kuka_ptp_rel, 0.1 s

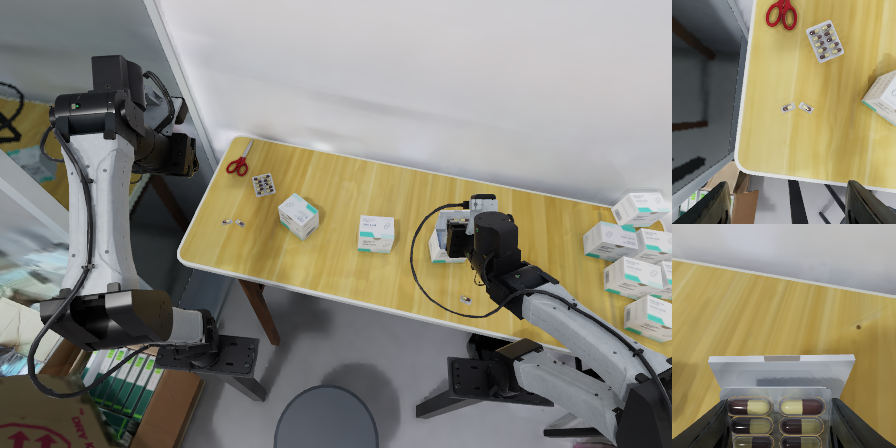R joints 27 57 25 -3 17 11, 298 -213 135, 84 10 -54, 12 -99 0, 49. L joints 14 77 97 -84 6 12, 271 355 301, 44 -1 -90, 0 -100 2, 56. Camera -156 41 862, 51 2 -86, 9 -100 2

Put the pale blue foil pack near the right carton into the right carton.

R: PTP_REL {A1 -0.01, A2 1.19, A3 -1.59, A4 2.81, A5 -0.01, A6 -0.01}
R: GRIP(45.3)
L: GRIP(56.4)
